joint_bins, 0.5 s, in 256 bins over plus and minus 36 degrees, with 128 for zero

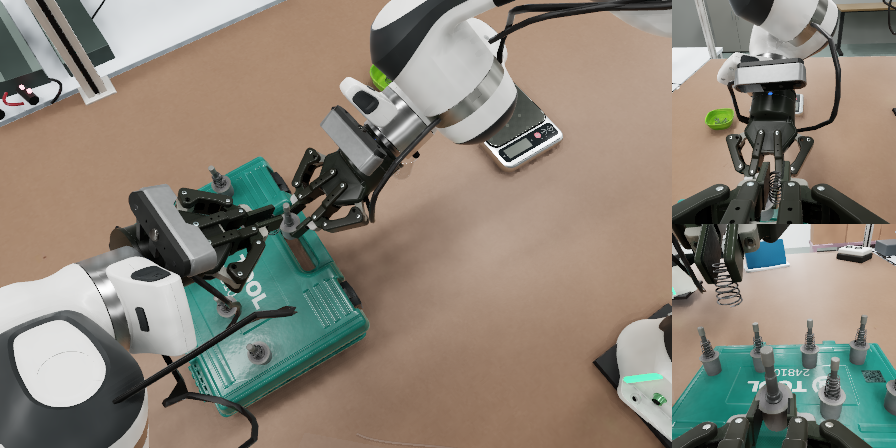R joints -22 19 49 -132 80 140 -133, 438 -107 174, -1 88 -48, 100 1 0, 26. L joints 20 58 -89 -129 -46 199 108, 410 -62 283, 6 -89 -44, -100 -7 -1, 14. Camera 152 15 810, 36 -24 -90, -53 -85 1

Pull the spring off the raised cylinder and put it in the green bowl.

44 129 125 117 116 115 115 0 128 128 128 128 128 128 128 0
